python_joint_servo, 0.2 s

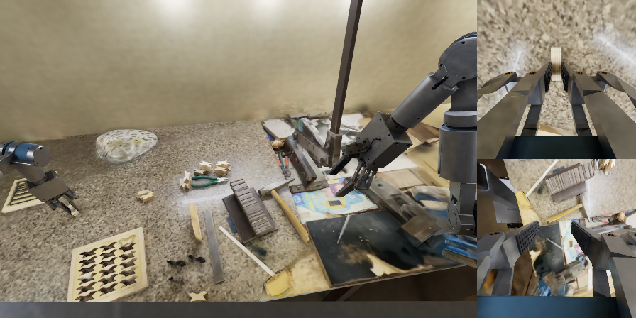R joints 162 -69 -106 -89 58 138 -53, 437 -270 327, 14 19 -97, 99 0 14, 59. L joints -124 -52 125 -61 -42 74 -48, 544 653 33, 11 9 -99, 65 -76 1, 17. Torso joints 304. Base. Camera 50 -4 806, 71 0 -71, 0 -100 0
right.servo_j([2.825, -1.212, -1.854, -1.549, 1.005, 2.414, -0.927])
right.gripper.move(0.059)
left.servo_j([-2.173, -0.916, 2.182, -1.056, -0.741, 1.297, -0.833])
left.gripper.move(0.017)
torso.move(0.304)
base.move(0.000, 0.000, 0.000)

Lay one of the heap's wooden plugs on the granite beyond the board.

right.gripper.move(0.060)
left.servo_j([-2.171, -0.923, 2.184, -1.042, -0.737, 1.285, -0.831])
left.gripper.move(0.000)
